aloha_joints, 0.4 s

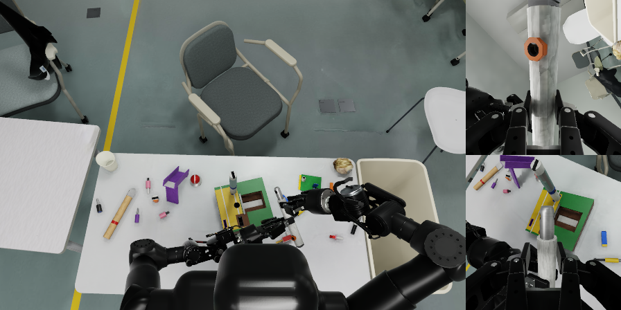R joints 121 -54 -42 109 128 -28 -10, 326 -128 342, 17 58 -80, 62 -70 -37, 37. L joints -33 4 -10 -89 84 19 -9, 283 -144 286, 44 -89 8, 47 15 -87, 29. Camera 28 29 1372, 41 3 -91, 6 -100 0
[-0.572, 0.067, -0.181, -1.553, 1.460, 0.336, -0.150, 0.33, 2.109, -0.945, -0.737, 1.906, 2.243, -0.487, -0.175, 0.43]

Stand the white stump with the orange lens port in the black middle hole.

[-0.467, 0.063, -0.219, -1.482, 1.316, 0.315, -0.258, 0.00, 2.237, -1.011, -0.731, 1.902, 2.280, -0.624, -0.181, 0.41]
